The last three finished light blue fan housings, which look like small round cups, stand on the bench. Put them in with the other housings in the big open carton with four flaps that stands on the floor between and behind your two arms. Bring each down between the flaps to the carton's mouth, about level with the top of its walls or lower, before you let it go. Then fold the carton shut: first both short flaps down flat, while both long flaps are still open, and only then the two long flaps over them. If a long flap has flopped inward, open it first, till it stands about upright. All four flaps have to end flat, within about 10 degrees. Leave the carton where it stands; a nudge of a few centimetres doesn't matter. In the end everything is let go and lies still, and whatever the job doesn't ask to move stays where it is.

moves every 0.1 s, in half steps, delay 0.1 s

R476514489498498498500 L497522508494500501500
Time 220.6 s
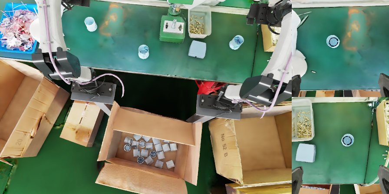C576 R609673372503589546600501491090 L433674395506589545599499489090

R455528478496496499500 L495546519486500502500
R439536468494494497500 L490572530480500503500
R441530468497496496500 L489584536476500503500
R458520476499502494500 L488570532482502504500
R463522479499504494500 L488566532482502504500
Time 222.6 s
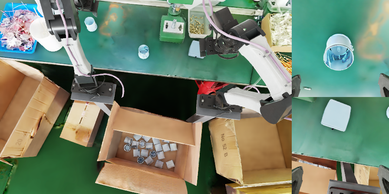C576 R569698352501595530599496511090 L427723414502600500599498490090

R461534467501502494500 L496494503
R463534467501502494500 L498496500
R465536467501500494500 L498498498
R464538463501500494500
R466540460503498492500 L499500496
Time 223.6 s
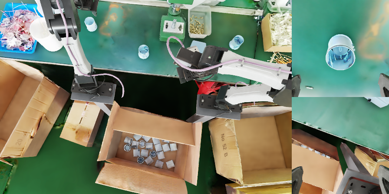C576 R550714332502597526595490529090 L427722414501600499599499489090

R479538450507492491500
R481538448509492491500
R483538448509490491500
R487538447509490491500
R489538447509488491500
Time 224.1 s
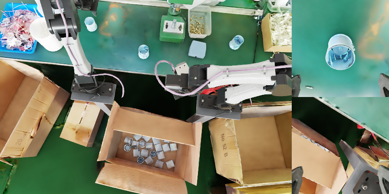C576 R544723319504596526590485541090 L427722414501600499599499489090

R490538443511486490500
R492538441511484490500
R493538438511484490500
R493538438511484490500
R498528460511490492500
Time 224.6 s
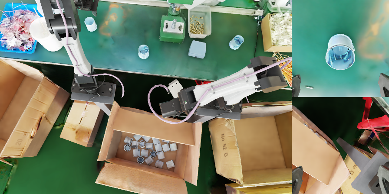C576 R541731304505595529581479554090 L427722414501600499599499489090

R494526456509490493500
R489524449509488493500
R489524447509486493500
R488532441507482491500
R490536441507482489500
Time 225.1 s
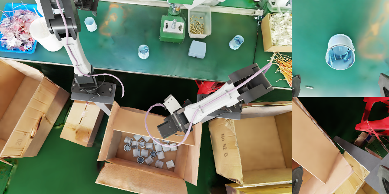C576 R539739292507594534572472563090 L427722414501600499599499489090

R489540437506480487500
R489546439506478487500
R490550441504476487500
R491550449504476487500
R491556453504474485500
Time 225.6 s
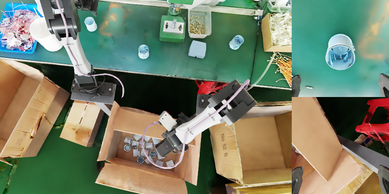C576 R536749279508593537560466572090 L427722414501600499599499489090

R492560455506472483500
R492560459506472483500
R493566465506470483500
R494570471505468481500
R495568477505470481500
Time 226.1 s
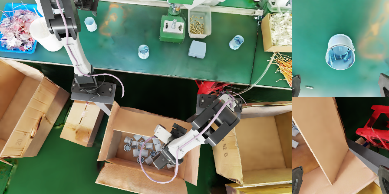C576 R534762269509591539544461581090 L427722414501600499599499489090

R500548486504476485500
R501538494504480487500
R504534497505482489500
R504538499507482489500
R506536503507484489500
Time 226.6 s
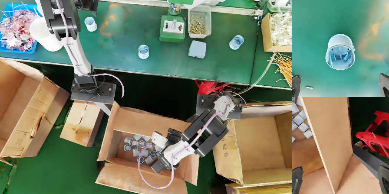C576 R532773265509591540531459586090 L427722414501600499599499489090

R506526503507486489500
R505520503507488491500
R505518503507488491500
R507518507507488491500
R509518509509490491500
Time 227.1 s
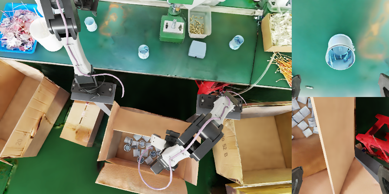C576 R531778264509591540524459588090 L427722414501600499599499489090

R509516509509490491500
R509512509509492491500
R510506511507494493500
R512500512507494493500
R512500512509496493500
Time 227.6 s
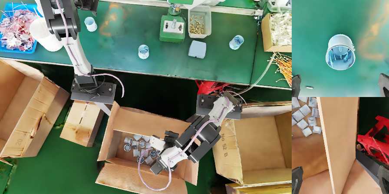C576 R531781264509591540521459589090 L427722414501600499599499489090

R514498514509496493500
R514498514509496493500
R514498514509496493500
R512498514509498495500
R508498511508498497500
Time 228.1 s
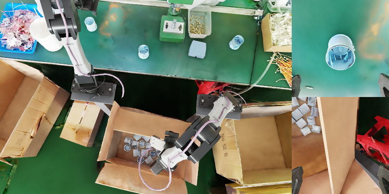C576 R532781264510590542519457588090 L427722414501600499599499489090

R503496508
R499496504
hold
hold
hold
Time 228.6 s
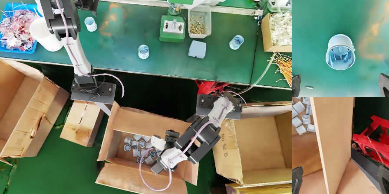C576 R533781265511589544518454587090 L427722414501600499599499489090

hold
hold
R501528506 L501524496
R504554512 L501550494
R504582518 L501576490
R503594520 L501586492
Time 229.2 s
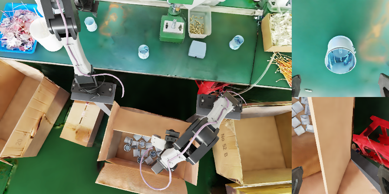C576 R533785267512588546517453587090 L427726414501600499599499489090

R495568511494500503500 L500562500
R491546519493502505500 L499554506
R490530530493502507500 L499552508
R499506549487502508500 L500554502
R504484556483500506500 L500556498
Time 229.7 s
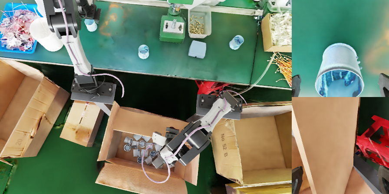C576 R536796272513588546516453587090 L427738413501600499599499489090

R495462549473500512500 L500538498500500500495
R480448533466500517500 L500524500502500500495
R474452532460498520500 L500514498502500500491
R479460537458498518500 L501512494500500500493
R483468541458496518500 L501512492498502500460
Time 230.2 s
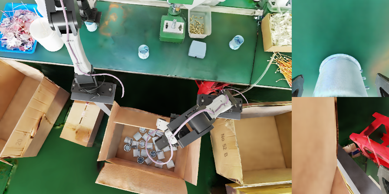C576 R541788288513592536519462591090 L427743414501600500599499489081

R483474539458496518500 L501512490498502500460
R479480535460494518500 L500510488496500499463
R476486532462492517500 L500508488496500499474
R476490530466490519500 L502506488496502499474
R476492530469490521500 L502506488496502501474
